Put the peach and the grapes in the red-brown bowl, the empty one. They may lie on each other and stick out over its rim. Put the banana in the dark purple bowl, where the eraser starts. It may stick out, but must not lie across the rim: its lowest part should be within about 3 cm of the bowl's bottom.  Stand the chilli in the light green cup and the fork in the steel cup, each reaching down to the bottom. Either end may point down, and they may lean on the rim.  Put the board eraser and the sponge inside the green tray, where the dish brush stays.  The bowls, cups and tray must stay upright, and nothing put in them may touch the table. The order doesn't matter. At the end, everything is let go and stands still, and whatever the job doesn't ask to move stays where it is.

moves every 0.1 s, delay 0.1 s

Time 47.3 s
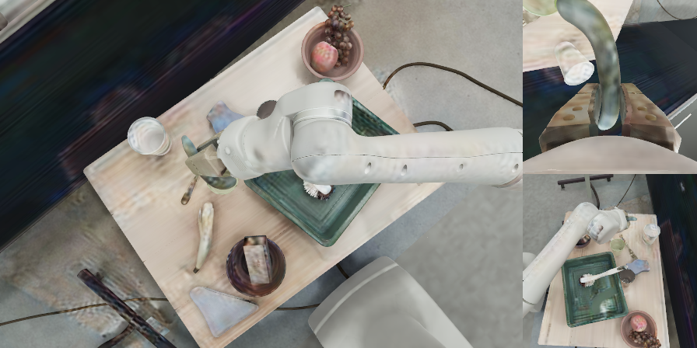C585 R468655271424565494542556572018e614605255

R501514499503500505490
R502517499503500505490
R502517500503500505490
R501513499502499503490
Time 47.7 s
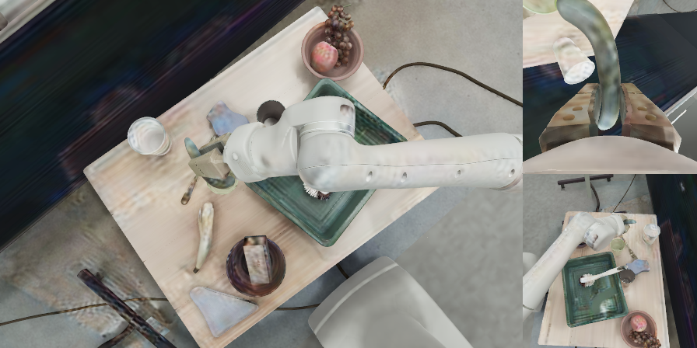C585 R468660272419559497538555574018e617610256

R501513499501499503490
R500514499502500505490
R501518499503500505490
R502518499503499505490
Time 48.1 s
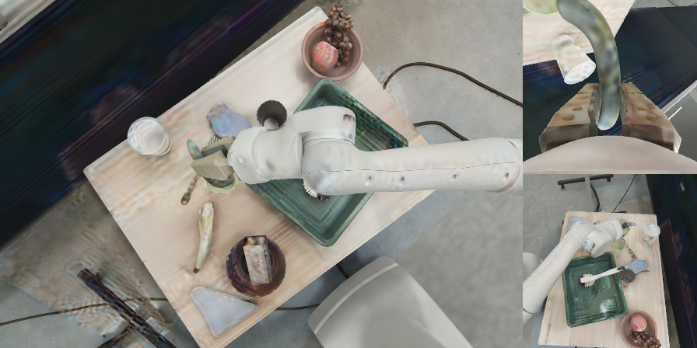C585 R468665272416555498534555576018e619615256

R502513499502499504490
R502513499501500504490
R500514499502500505490
R501518499503500505490
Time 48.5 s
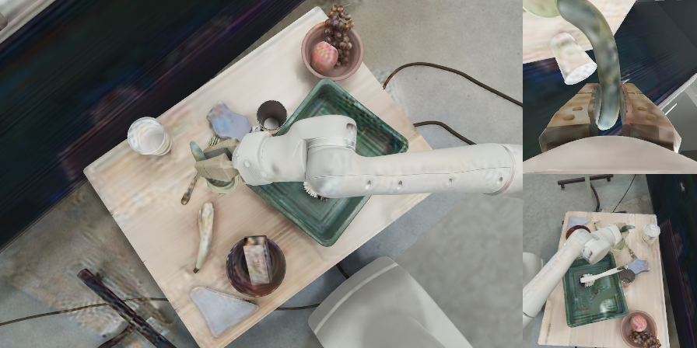C585 R468669272413549500530555578018e622621257

R501518498503499505490
R501513498501499503490
R501513498501500503490
R500513499503500505490
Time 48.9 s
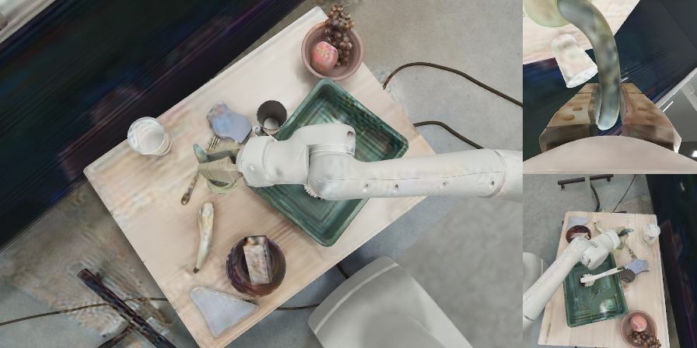C585 R468675272409542501526553580018e623628257

R501518498503499505490
R502518498502499505490
R501513498501500504490
R501513499501500504490
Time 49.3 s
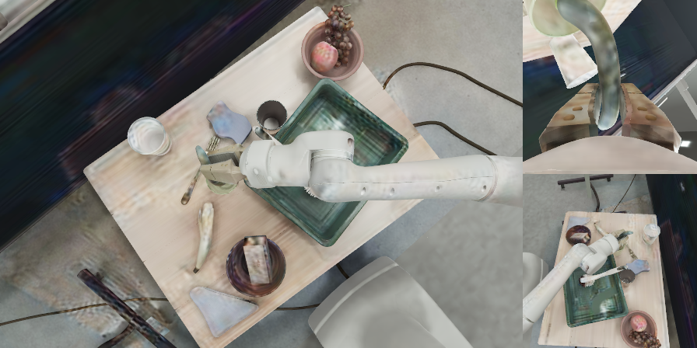C585 R468681272407536502522552583018e625635257

R500514498502500504490
R501518499502500504490
R501516499502500504490
R501516500
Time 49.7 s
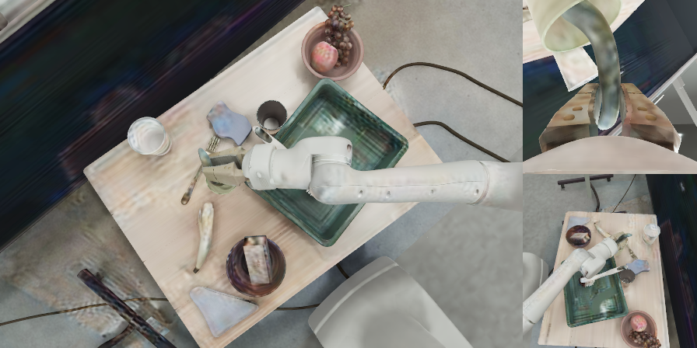C585 R468686272405530503519550584018e625641256

R501516500
R500511500
R499510498
R499509499
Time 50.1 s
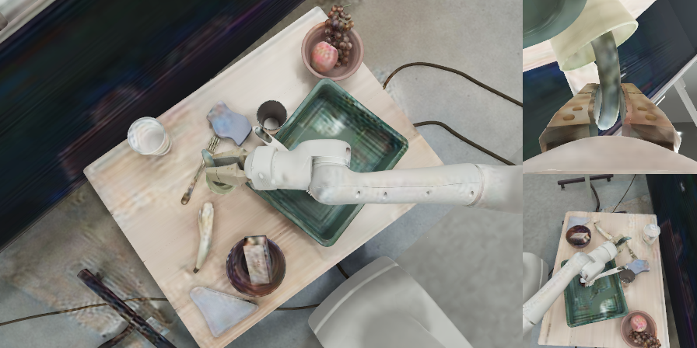C585 R468690272405529504519550584018e625644256

R499507499500499500528
R499503499500499500528
R499500499500500500522
hold
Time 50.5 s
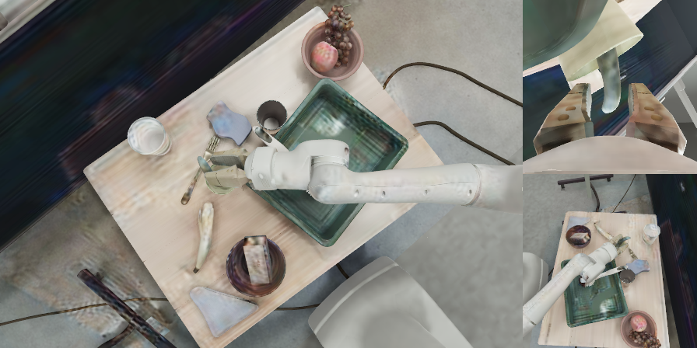C585 R468692272405530503519550584045e625644257

hold
hold
hold
R504497500
R507493500
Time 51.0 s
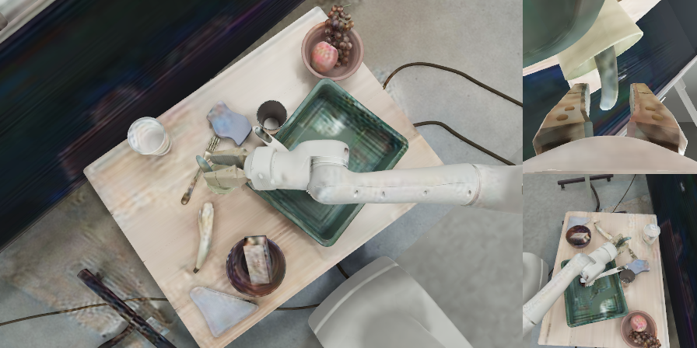C585 R468692272404529503518551584045e625643256

R510490503501499499500
R511489503502498498500
R511489504502498497500
R509491503
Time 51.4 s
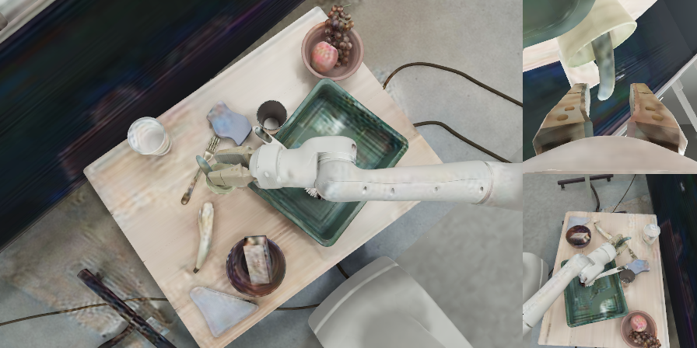C585 R472688272405532501518549585045e628639256

R508490502502499498500
R509489501502498497500
R509486502502498497500
R509486503502498497500
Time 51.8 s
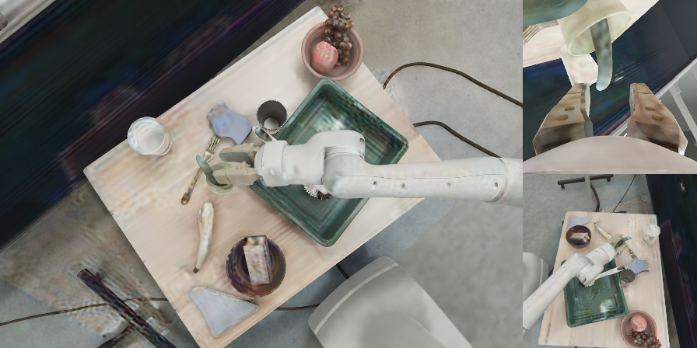C585 R475685273406535500518547586045e630633255

R508486502502498497500
R508485503502498498500
R508486502502498498500
R505492502
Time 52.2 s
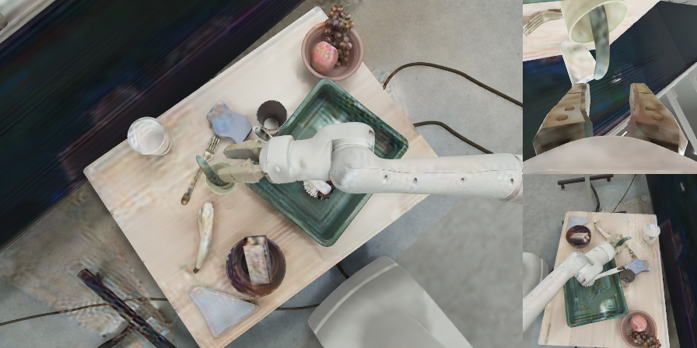C585 R479680273408539498517545588045e632628254

R502496502
hold
hold
R498500506499502496540
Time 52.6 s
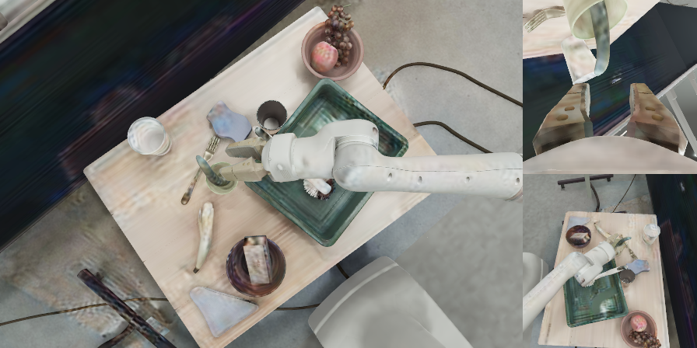C585 R479679274408539498517544588045e632626254

R496501512498503492540
R494499514499503490539
R494499511500502492520
R494500511500502492508
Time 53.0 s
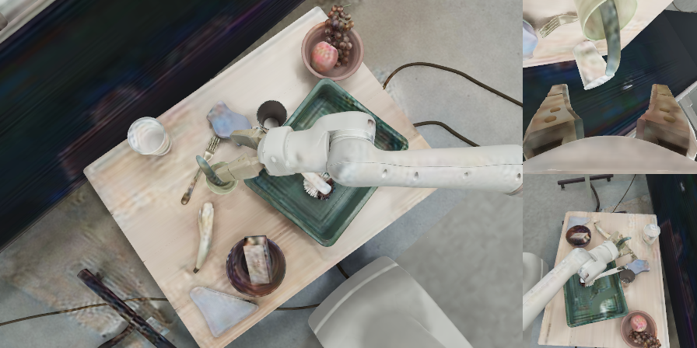C585 R478680278413550501526544586097e627619255

R495502513499503491500
R494501515499503490500
R494500511499502492500
R494500510499502492500
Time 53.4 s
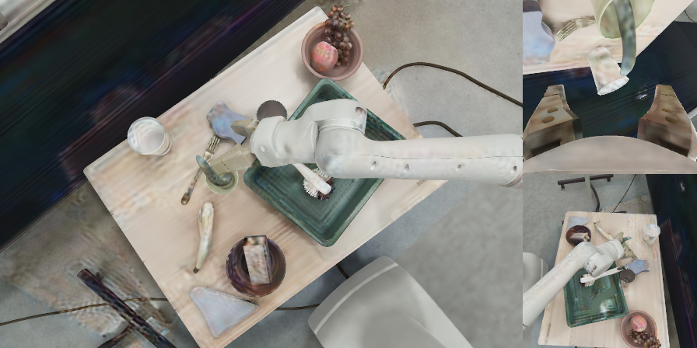C585 R477681283420560503535543584098e622614257

R494502512498503491500
R493501514499503490500
R494501510499502493500
R493501510499502493500
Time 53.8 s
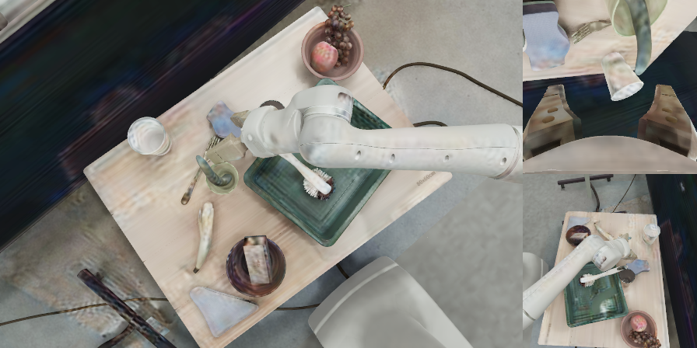C585 R476682288429570504544539581098e613609258

R495504512498503491500
R492502512498503490500
R493501509499502492500
R493502509499502493500
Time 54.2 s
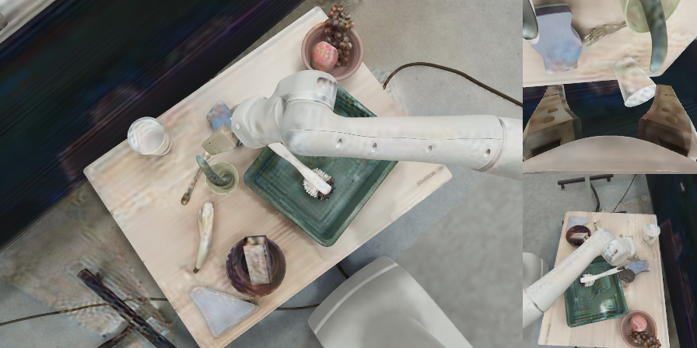C585 R475684293439579505552535578098e604607259

R495505511499503491500
R493505512498503490500
R492502508499502493500
R493503509499502493500
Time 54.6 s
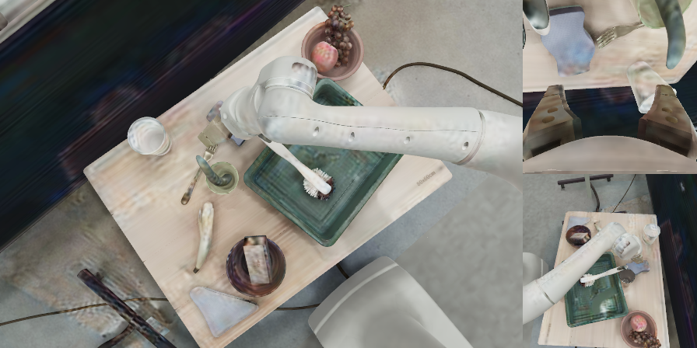C585 R474687297450586505560530574098e595605260

R495506511498503491500
R492507511498503490500
R492507506499502492500
R493508506499502492500
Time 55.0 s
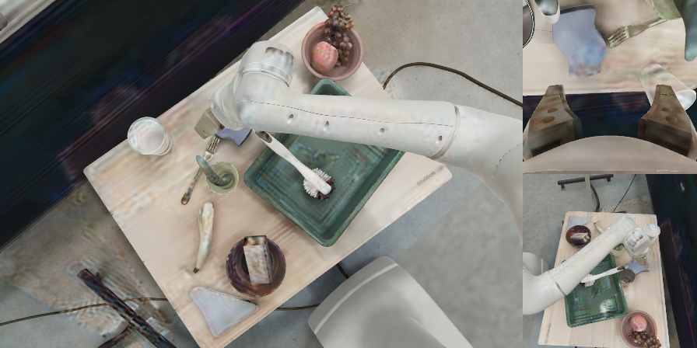C585 R473689302462592505566524571098e584606260

R495509508498503491500
R493510509498503490500
R493509505498502492500
R493510504498502493500
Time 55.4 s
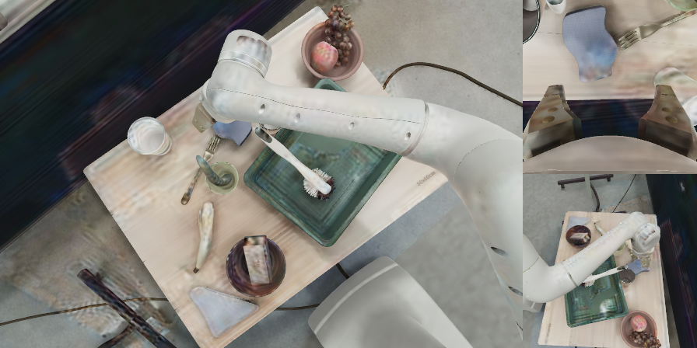C585 R472692305474597504572517567098e573608260

R495512506498503491500
R495513506498503490500
R493511503499502492500
R494510502499502493500
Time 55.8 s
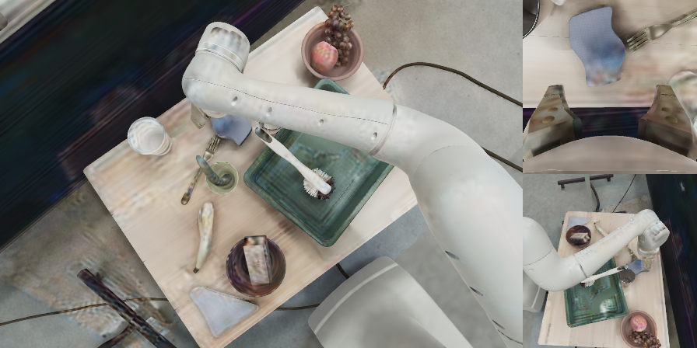C585 R472697308487599502577509564098e562612258

R496510502499502493500
R495511501499502493500
R495510501499501494500
R495509500499501495500e475505494
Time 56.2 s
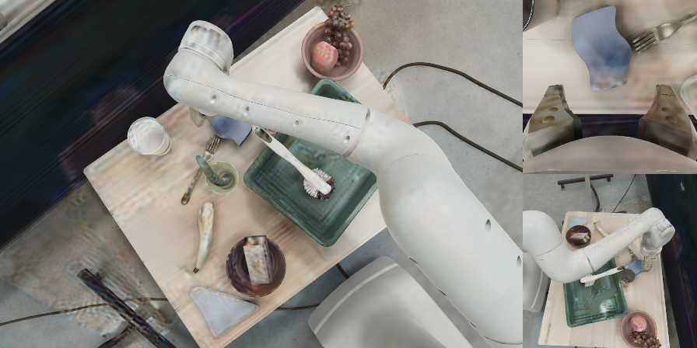C585 R472700309496600501579503561098e553616257

R497506500499501497500e483499496
R498505503
R498506502
R497506501
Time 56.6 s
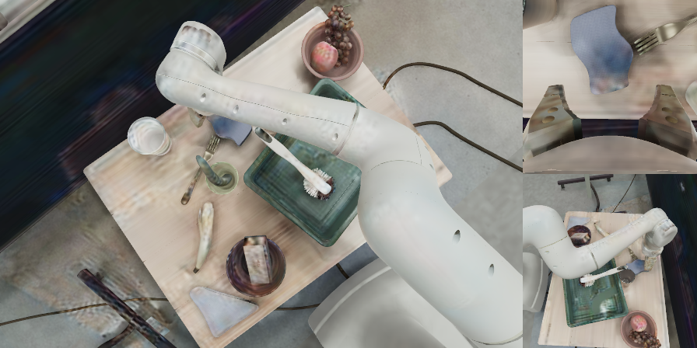C585 R471703310499600500580501560098e548617256

R497505500
R498505500
R498505501e494496499
R498506501e493495498
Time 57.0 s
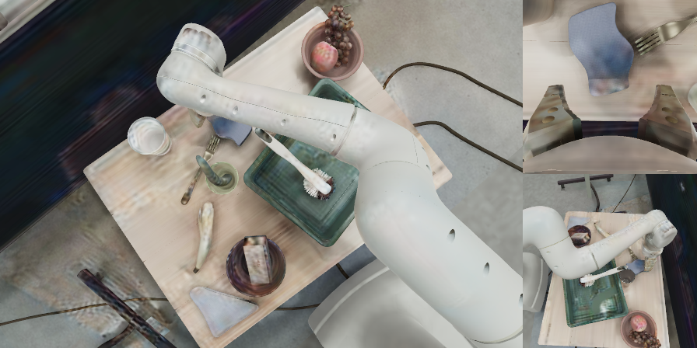C585 R471705310499600499580501560098e547618256

R499504502
R498504500
R498505499
R498506499
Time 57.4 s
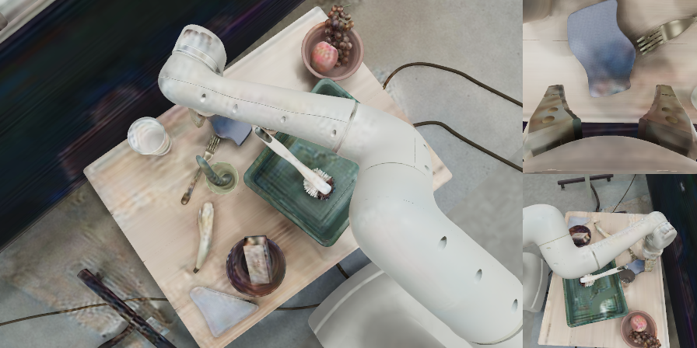C585 R471706310499600500580501560098e546617256

R498506500
R498505500
R498502500e495497498
R498501500e495496498
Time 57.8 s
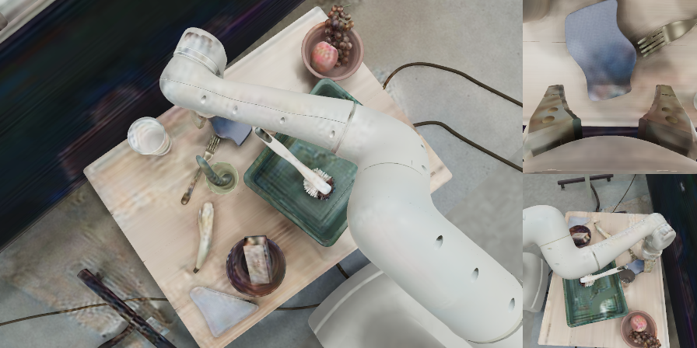C585 R471708310499600499580501560098e546618256

hold
R498499500
R498499499
R497499499
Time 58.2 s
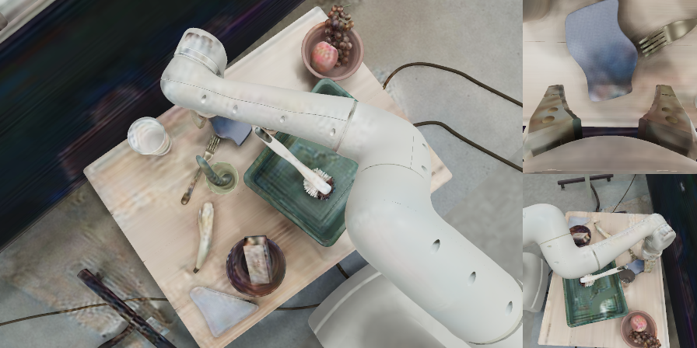C585 R471709310499600500580501560098e546617255

R498499500
R498499500
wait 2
R499505500
R499512500
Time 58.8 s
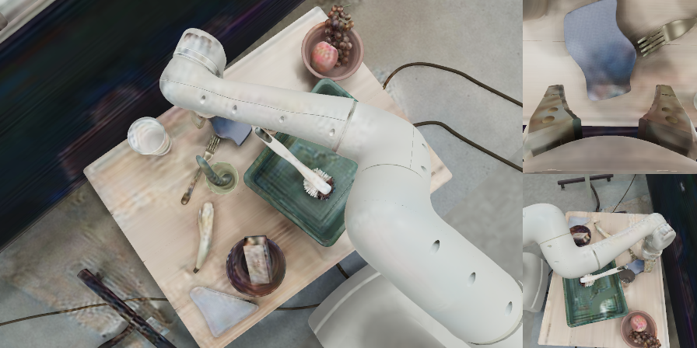C585 R470709310499600500580501560098e545618255

R499516500500500499500
R499516500
R499512499
R500512500
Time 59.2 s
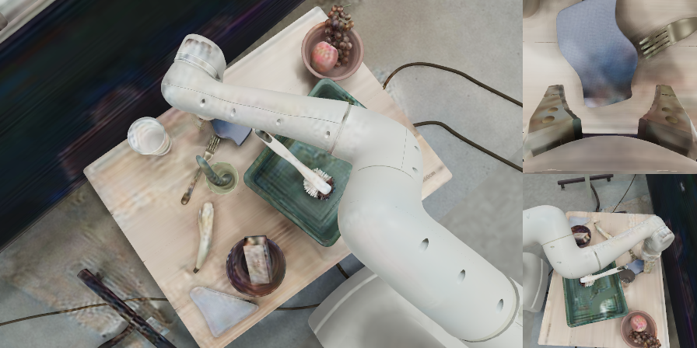C585 R470714310500600500580500560098e544621255

R500514501
R500514501
R500513500e494503499
R500512500e495502499
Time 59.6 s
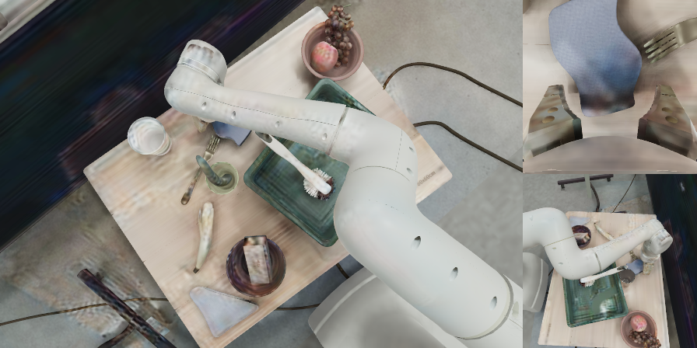C585 R470719310499600499580501560098e543623255

R501508500501499499460
R500504499500499499460
R500501500500500499460
R500501500500500500460
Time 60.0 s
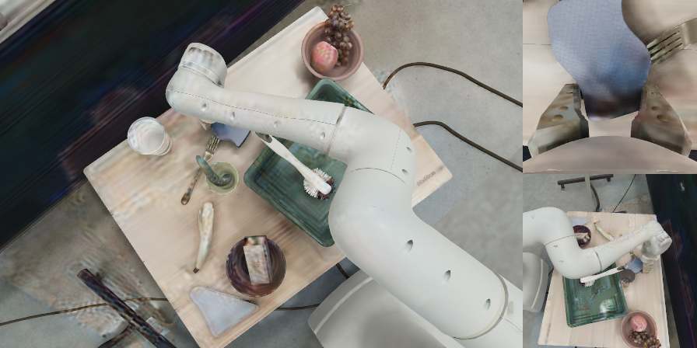C585 R470721310500600500579500561065e542623255

R500501500500500500460
R501501499500500500460
hold
R501496501
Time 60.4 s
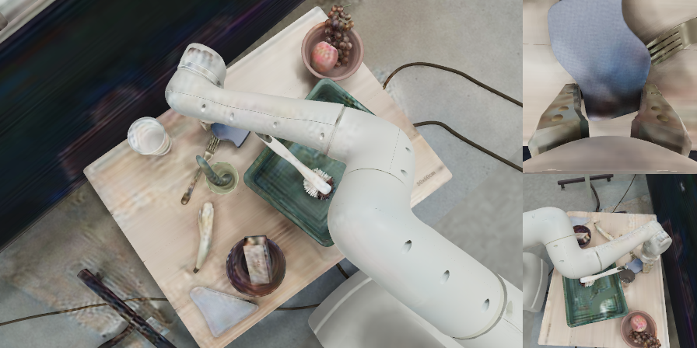C585 R470721310500600500579500561065e542623255

R501491504
R501486505
R501484506
R500484506
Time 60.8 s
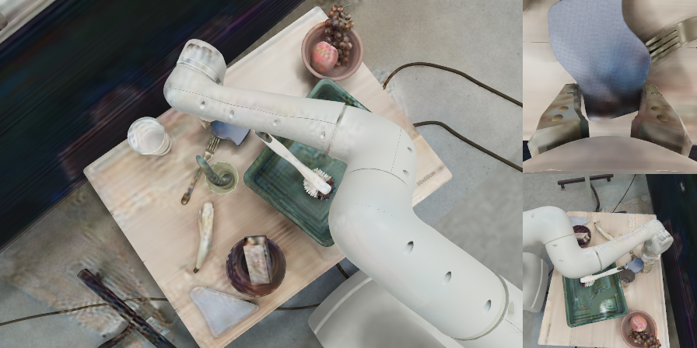C585 R470717311500600500579500561065e542622255

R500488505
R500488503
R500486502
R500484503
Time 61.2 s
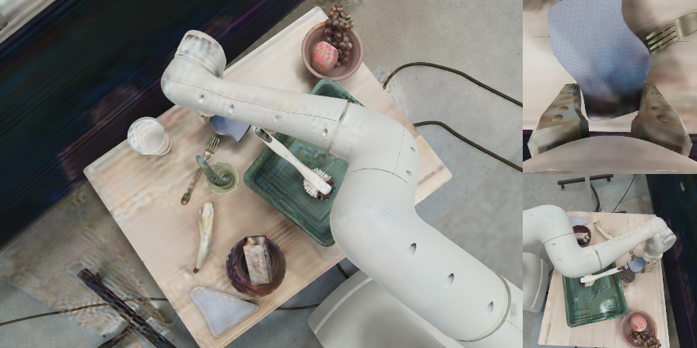C585 R470712312500600500579500561065e542620255

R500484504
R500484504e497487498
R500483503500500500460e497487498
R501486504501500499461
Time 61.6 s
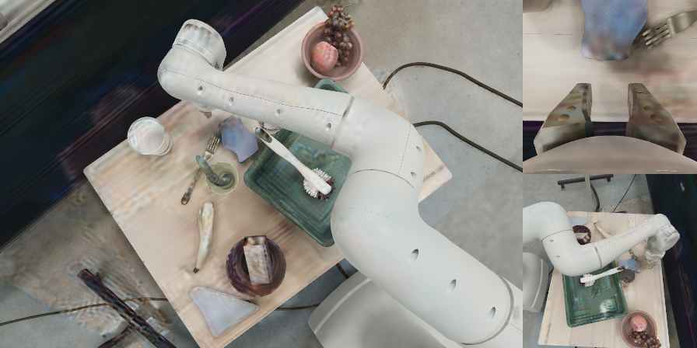C585 R471706314500600500580500561024e542617254

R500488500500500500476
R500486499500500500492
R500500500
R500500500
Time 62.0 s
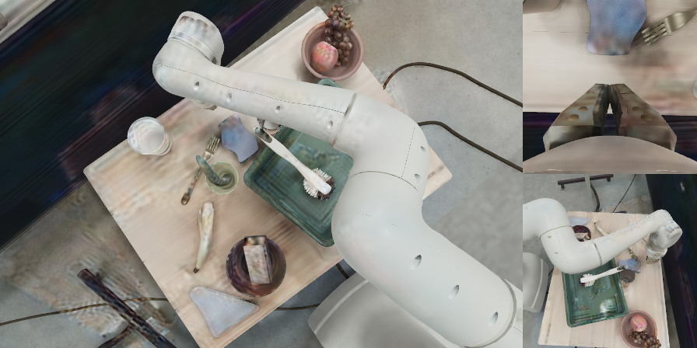C585 R471702314500600500580500560000e542614254

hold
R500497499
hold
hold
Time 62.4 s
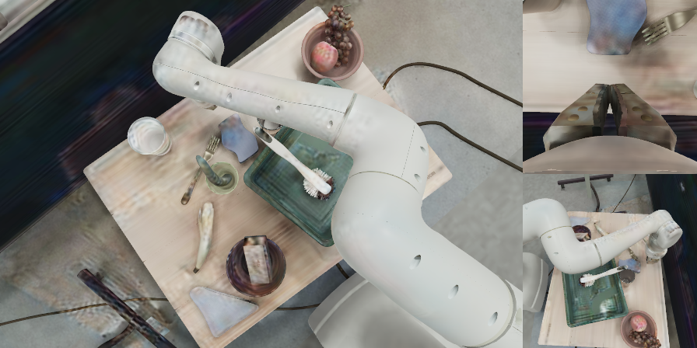C585 R471702314500600500580500560000e542614254

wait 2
R503499495499500499540
R506498490498499498540
R509497488497499498540
R509497489497499498540
